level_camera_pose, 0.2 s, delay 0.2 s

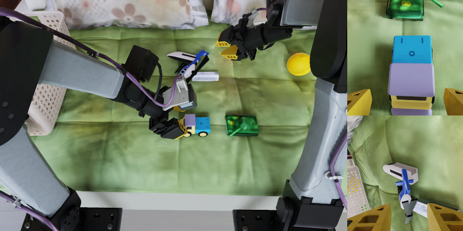R 142 469 562, -72 61 33, 60 79 -15, 29. L 19 517 335, 73 68 2, 3 -1 -100, 63. Camera 547, -1 83 56, 100 1 0
R535617390428561533560579485029 L505629334573568502503499400063

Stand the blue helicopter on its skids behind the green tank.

L491612338567572516528494404064
